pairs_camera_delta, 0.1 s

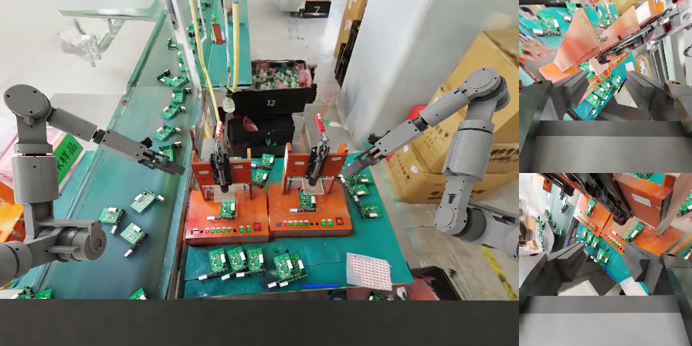R 266 -3 725, -60 55 57, 64 -10 76, 52. L -246 -6 734, 73 40 55, 61 -2 -80, 53. Base. Camera 885, -1 -59 -81

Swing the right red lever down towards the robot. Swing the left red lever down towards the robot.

R: position x=+3 y=-27 z=-3 rotation rx=-1.8 ry=-0.1 rz=+7.9 grip=+2 | L: position x=+8 y=-21 z=-7 rotation rx=-1.8 ry=-0.1 rz=-4.6 grip=+1 | base forward=+0 left=+0 turn_left=+0.0
